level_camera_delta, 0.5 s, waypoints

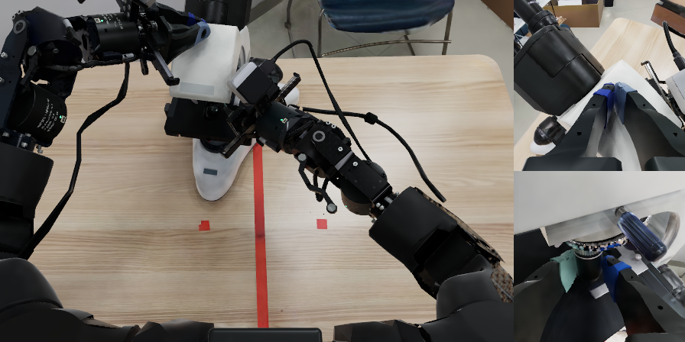R -50 585 431, -68 29 68, 66 -16 73, 21. L -70 451 437, 81 35 46, 49 0 -87, 0. Camera 801, 0 89 45, 100 0 0

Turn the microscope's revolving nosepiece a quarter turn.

R508498508499464486490 L495513500497499504500
